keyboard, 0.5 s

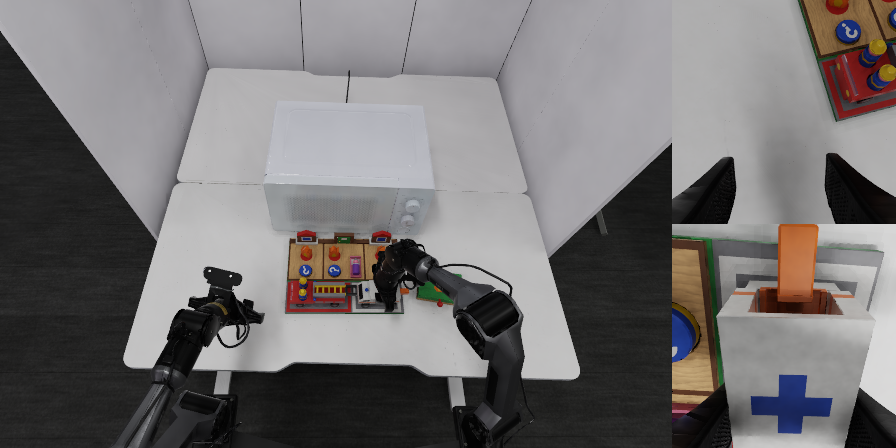R 143 1018 412, -13 99 -1, 5 0 -100, 54. L -206 881 324, 12 85 51, 97 0 -23, 50. Camera 1073, 2 85 52, 100 -2 0

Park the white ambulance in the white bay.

R> d2 r5 s1 i1 z14 L> x1
